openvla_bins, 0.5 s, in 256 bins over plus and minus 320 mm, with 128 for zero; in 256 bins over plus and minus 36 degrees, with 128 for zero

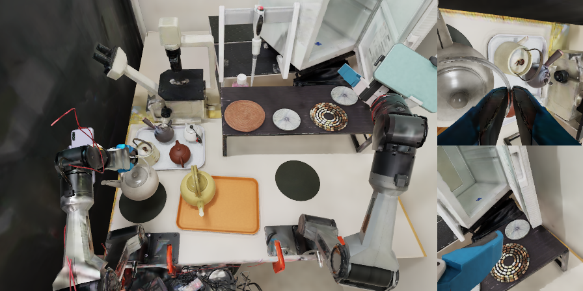R 386 -173 663, 34 -51 79, 85 53 -3, 110. L -286 38 829, -2 2 100, -7 -100 2, 5. Camera 905, -1 -54 -84

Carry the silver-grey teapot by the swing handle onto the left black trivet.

128 128 128 128 128 128 197 124 136 128 128 120 116 0
